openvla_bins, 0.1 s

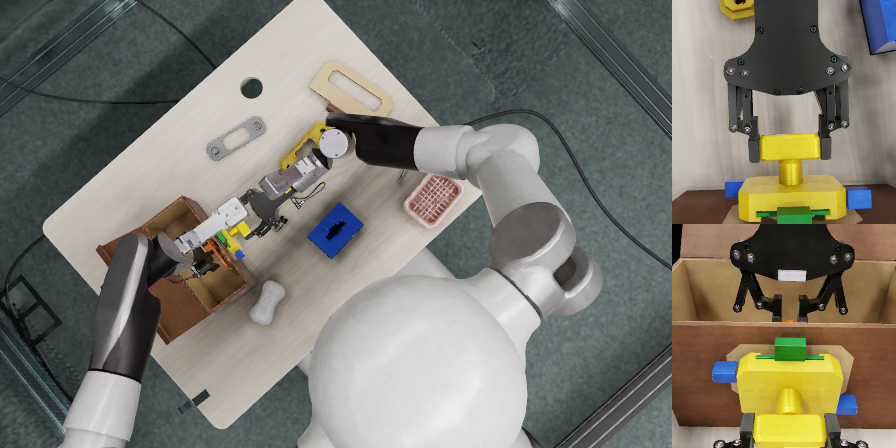R -189 -1 1345, -76 61 23, -62 -79 5, 48. L -261 52 1310, 15 -5 99, 61 79 -6, 14. Camera 1421, 0 -6 -100

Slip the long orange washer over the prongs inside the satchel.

128 128 128 128 128 128 11 130 127 128 128 128 128 0
